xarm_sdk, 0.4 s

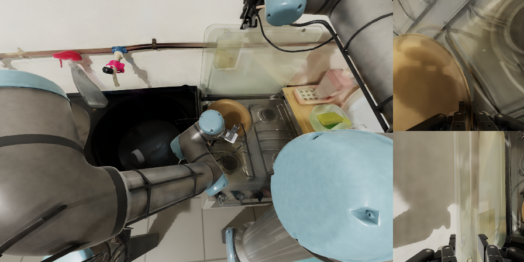R 722 -216 435, 54 0 -84, -84 0 -54, 34. L 462 -148 49, 35 -24 -91, -75 50 -42, 11. Camera 77 -2 745, 50 -5 -86, -5 -100 3
right.set_servo_cartesian([722.0, -215.8, 435.0, -147.2, 0.0, -90.1])
right.set_gripper_position(331)
left.set_servo_cartesian([462.3, -148.3, 49.3, -154.9, -0.1, -123.7])
left.set_gripper_position(106)

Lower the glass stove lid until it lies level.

right.set_servo_cartesian([737.4, -207.9, 413.2, -147.2, 0.0, -90.1])
right.set_gripper_position(330)
left.set_servo_cartesian([462.8, -148.5, 48.9, -154.8, -0.2, -123.8])
left.set_gripper_position(2)
